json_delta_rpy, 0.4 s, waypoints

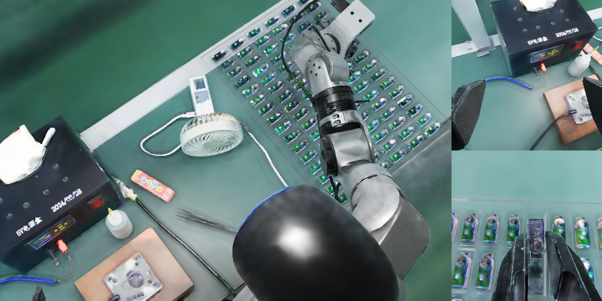R 316 -421 34, 6 -75 -66, -100 -4 -5, 14. L 230 286 223, 75 -31 -58, -35 -93 3, 82. Camera -6 123 937, 30 -23 -92, -61 -79 0

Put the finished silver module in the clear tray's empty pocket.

{"right": {"position": {"x": 1.2, "y": -5.0, "z": 5.5}, "rotation": {"roll": -1.9, "pitch": 0.0, "yaw": 0.1}, "grip": 0.00}, "left": {"position": {"x": 0.0, "y": 0.1, "z": 0.0}}}
